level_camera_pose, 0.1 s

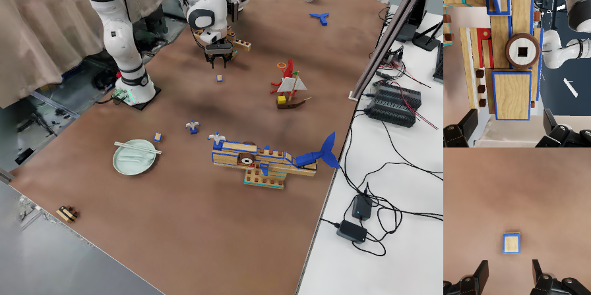R -23 808 1087, 0 100 0, -100 0 -5, 59. L -83 756 1489, -68 0 -74, 0 -100 -1, 84. Camera 901, -1 82 57, 100 1 0
R494702522500600500400500495059 L479689622432500426500400499084

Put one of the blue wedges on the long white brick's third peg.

R495708520500600500400500494059 L479689622432500427500400499084
